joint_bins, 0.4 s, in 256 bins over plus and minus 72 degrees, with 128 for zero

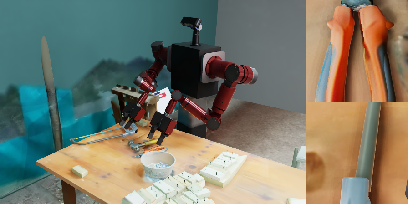R joints 160 -122 20 30 -163 68 65, 539 -18 76, 69 2 -72, 2 -100 0, 51. L joints -105 -101 137 -106 21 101 -41, 495 250 80, 54 0 -84, 0 -100 0, 77. Camera 1338 1475 844, -53 -78 -34, -83 56 0

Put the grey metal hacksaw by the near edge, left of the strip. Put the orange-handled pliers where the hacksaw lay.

127 123 112 105 144 109 127 162 140 134 131 130 134 111 125 253
